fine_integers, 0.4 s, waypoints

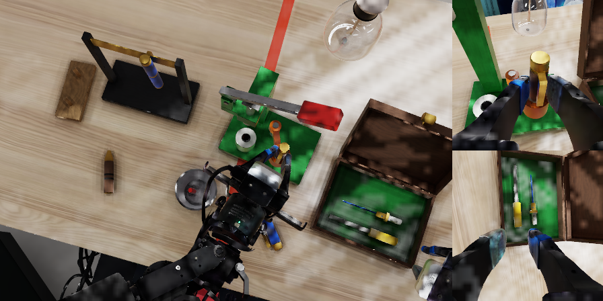R 209 -280 131, 33 49 -81, 94 -15 30, 20. L 309 -58 103, 93 -27 -25, -28 -96 -1, 15. Camera 135 -21 818, 21 6 -98, 27 -96 0
20903,-28029,13091,-20906,-19590,-9154,2042,30884,-5829,10257,23328,-3410,18074,1537

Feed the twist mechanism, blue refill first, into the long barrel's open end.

26111,-27986,8146,-20416,-19411,-7282,2124,30885,-5829,10256,23328,-3391,18057,0
